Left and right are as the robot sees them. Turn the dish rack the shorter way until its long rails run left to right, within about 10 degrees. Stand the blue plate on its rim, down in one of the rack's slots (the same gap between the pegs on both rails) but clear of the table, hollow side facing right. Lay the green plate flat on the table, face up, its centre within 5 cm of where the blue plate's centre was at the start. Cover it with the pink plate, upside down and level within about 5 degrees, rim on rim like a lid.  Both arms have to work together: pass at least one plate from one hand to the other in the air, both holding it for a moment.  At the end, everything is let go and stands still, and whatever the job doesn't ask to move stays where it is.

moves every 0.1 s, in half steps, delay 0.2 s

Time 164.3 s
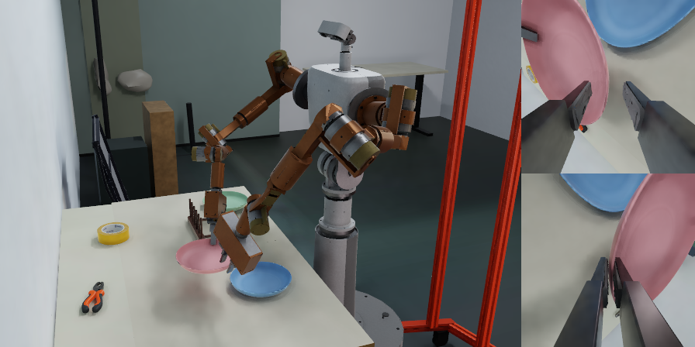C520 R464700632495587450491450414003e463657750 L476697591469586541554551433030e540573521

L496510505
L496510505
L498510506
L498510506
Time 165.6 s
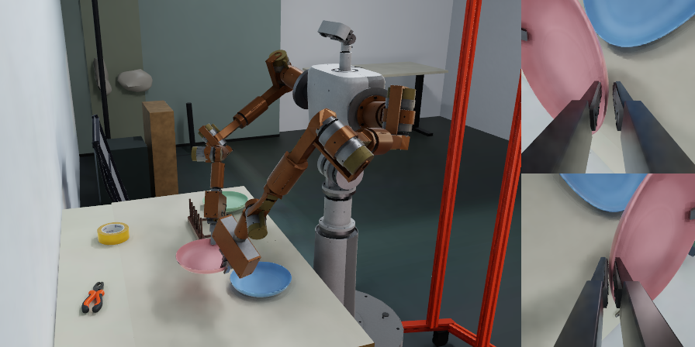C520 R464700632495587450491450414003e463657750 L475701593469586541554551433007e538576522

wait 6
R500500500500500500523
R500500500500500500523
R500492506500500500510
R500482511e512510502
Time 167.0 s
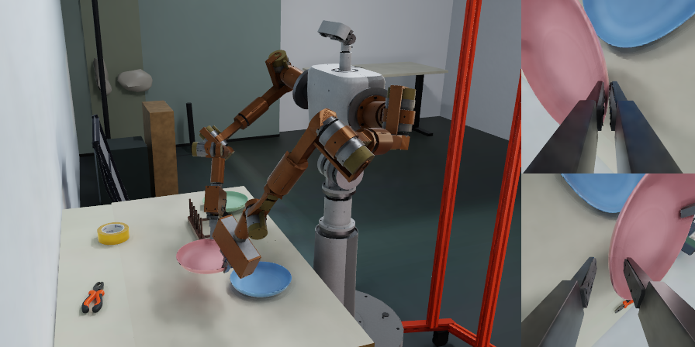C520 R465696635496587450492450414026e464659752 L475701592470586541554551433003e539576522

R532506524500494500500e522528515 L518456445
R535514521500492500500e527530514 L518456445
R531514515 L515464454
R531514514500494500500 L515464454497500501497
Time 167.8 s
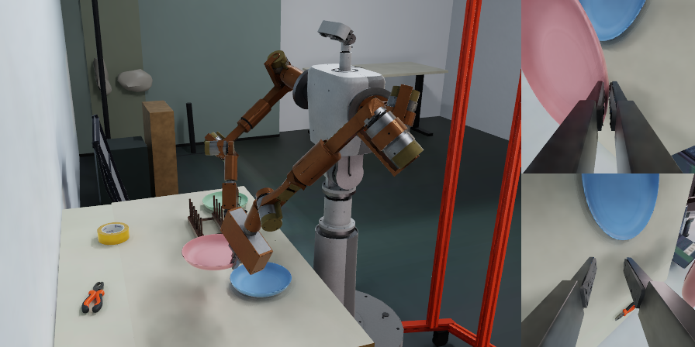C520 R478698643500586450499450414026e469666757 L483686573470587540554550432003e562568511

R531518509 L515466452
R536522507500496500500 L513464454497500501497
R541526504500494500500 L517462453
R528520504 L509474469
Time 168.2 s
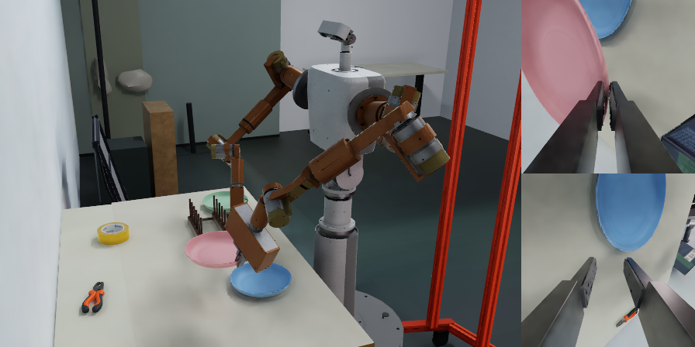C520 R484702645501587450502450413026e472669760 L487679563470587540554550432003e574569508

R526518503 L504486482
R531520503500496500500 L503490486
R531518503 L502490488
R516510502 L502494494
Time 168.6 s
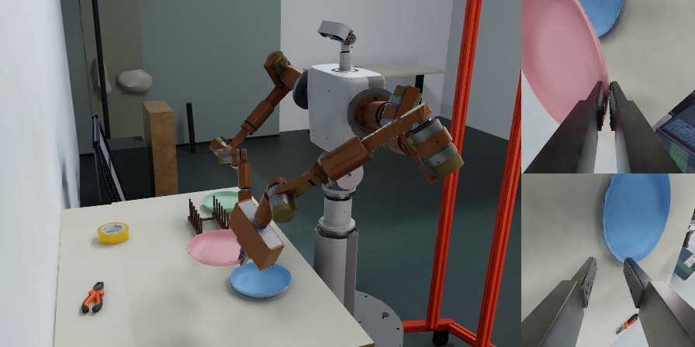C520 R490706646503587450504450413026e475672761 L489674557470587539554549431003e581570506

R515510501
R515510501e493496502
R515510501500498500500e489494500
R511506500
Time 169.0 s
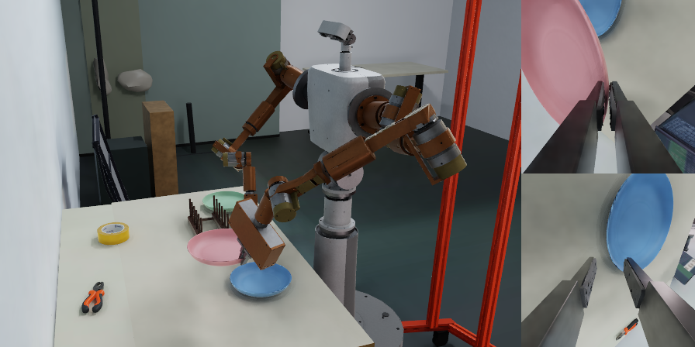C520 R495709646504587450505450414026e477673761 L489673556470587539553549431003e583570506

R508506501
R506506500
R508506501500498500500
R510506502 Le505510498
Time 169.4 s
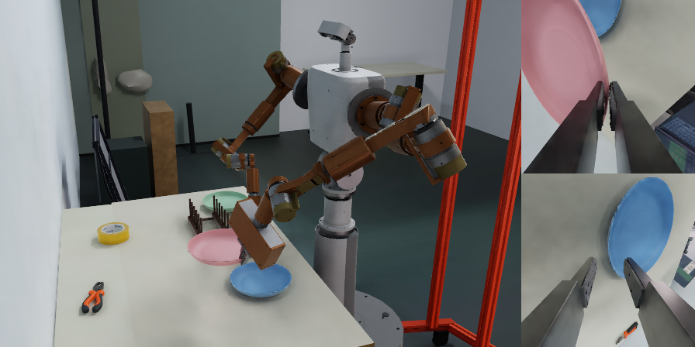C520 R497710646504586450506450414026e476673761 L490673556470587539553549431003e583570506

R508504501 Le505510498
R504502501e490494498 L504506499
Re487492500 L498500499
hold
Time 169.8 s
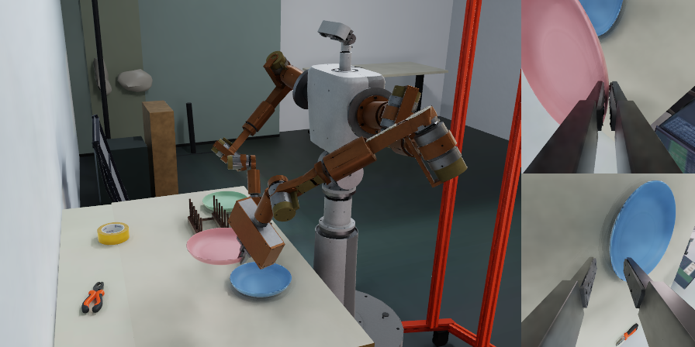C520 R499712646505587450507450414026e476673761 L489673556470587539554549431003e584571506

hold
hold
hold
hold
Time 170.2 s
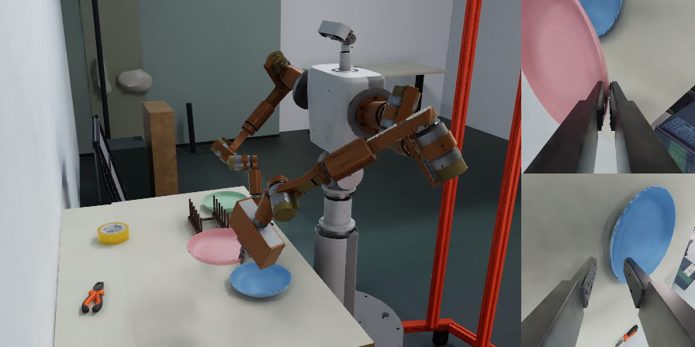C520 R500712647505587450507450414026e476673761 L489673556470587539553549431003e584571506

R499512491
R500522483
R501530479
R503530480
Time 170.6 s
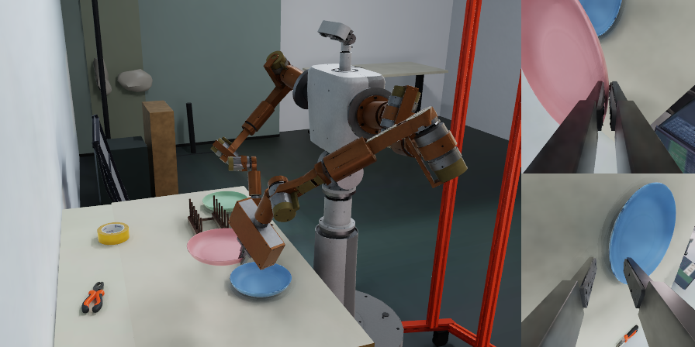C520 R499712646505586450506450414026e476673761 L489673556470587539553549431003e584571506

R502526484
R501522485
R502518488
R500510494e491492495
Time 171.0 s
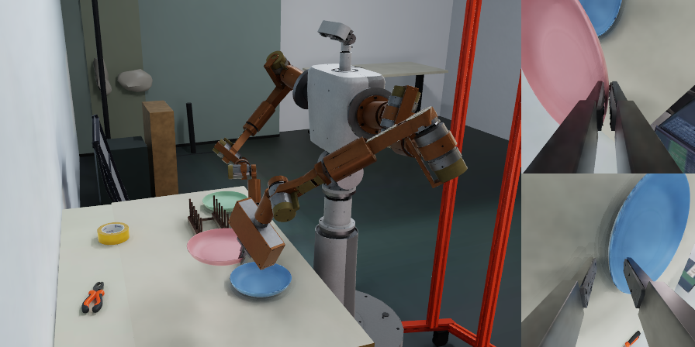C520 R499719642505586450506450414026e478673759 L489673556470587539553549431003e584571506

R499508496e489492496
R500508494
R500510494
R500510494
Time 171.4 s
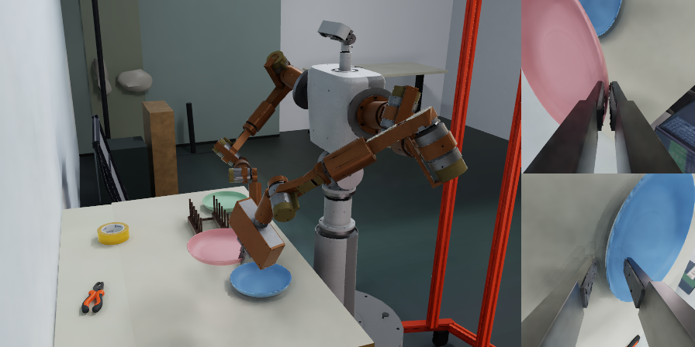C520 R500721640505586450507450414026e478672757 L489673556470587539553549431003e584571506

R502510494
R501510496
R501504498
hold
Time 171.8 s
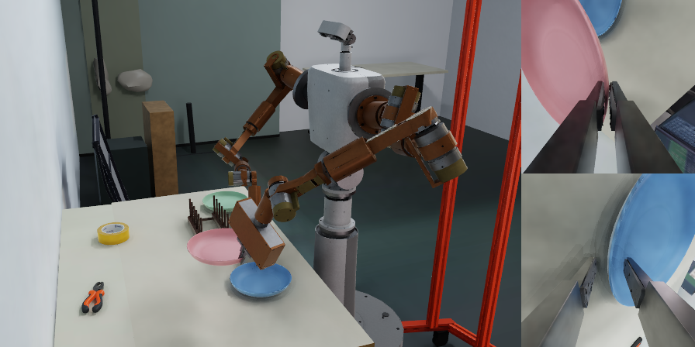C520 R499723639505586450506450414026e478672757 L489673556470587539553549431003e584571506

hold
hold
R500500500500500500474
R500500500500498500474
R500500500500498500493
